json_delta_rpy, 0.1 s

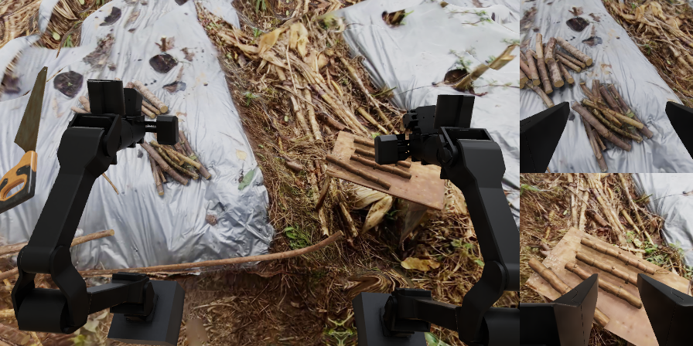R 350 -306 263, 70 2 -71, 12 -99 9, 35. L 357 307 285, 78 -1 -63, -2 -100 -1, 86. Camera -137 15 838, 55 3 -83, 5 -100 0

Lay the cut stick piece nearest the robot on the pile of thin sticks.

{"right": {"position": {"x": -2.2, "y": 2.8, "z": -8.7}, "rotation": {"roll": -2.0, "pitch": 3.4, "yaw": 5.1}, "grip": 0.52}}
